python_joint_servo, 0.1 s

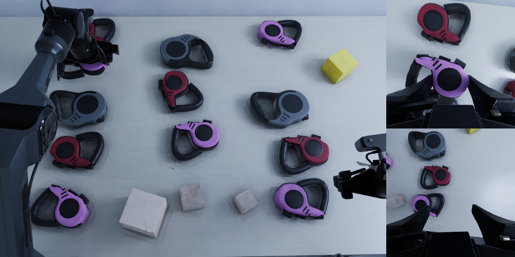R joints -28 66 -32 17 47 -49, 203 -365 129, 33 7 -94, 13 -99 -2, 98. L joints -5 141 -120 0 62 -9, 539 255 66, 23 1 -97, 7 -100 1, 75. Camera 1 5 851, 40 -2 -92, 0 -100 2
right.servo_j([-0.497, 1.159, -0.564, 0.305, 0.826, -0.857])
right.gripper.move(0.098)
left.servo_j([-0.095, 2.462, -2.100, 0.004, 1.078, -0.150])
left.gripper.move(0.075)

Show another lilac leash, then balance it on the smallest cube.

right.gripper.move(0.099)
left.servo_j([0.051, 2.342, -2.022, 0.025, 1.071, -0.214])
left.gripper.move(0.034)
